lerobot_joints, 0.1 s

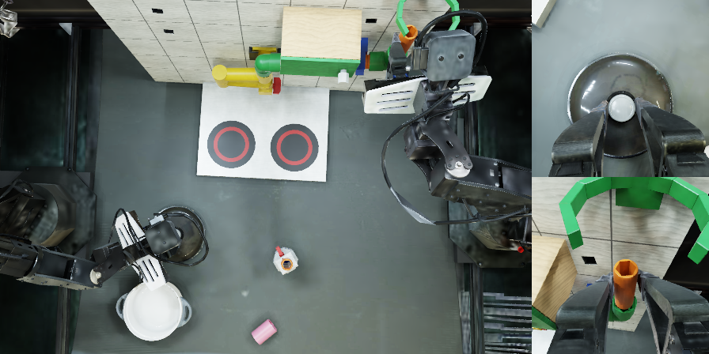R joints -11 -18 19 -67 75 83, 244 -186 360, 92 8 -38, 10 -99 5, 20. L joints -30 -8 60 -125 -35 75, -41 200 34, 26 -46 -85, -87 -49 0, 25. Camera -2 0 949, 9 1 -100, 1 -100 -1
{"right_j1.pos": -11.2, "right_j2.pos": -17.8, "right_j3.pos": 18.7, "right_j4.pos": -66.5, "right_j5.pos": 75.4, "right_j6.pos": 82.9, "right_grip.pos": 29, "left_j1.pos": -30.3, "left_j2.pos": -7.7, "left_j3.pos": 59.9, "left_j4.pos": -125.2, "left_j5.pos": -34.8, "left_j6.pos": 74.6, "left_grip.pos": 37}

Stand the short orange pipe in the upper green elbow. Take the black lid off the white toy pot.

{"right_j1.pos": -11.0, "right_j2.pos": -18.0, "right_j3.pos": 19.5, "right_j4.pos": -66.7, "right_j5.pos": 74.8, "right_j6.pos": 83.4, "right_grip.pos": 0, "left_j1.pos": -30.1, "left_j2.pos": -6.7, "left_j3.pos": 60.1, "left_j4.pos": -126.7, "left_j5.pos": -34.7, "left_j6.pos": 75.7, "left_grip.pos": 0}
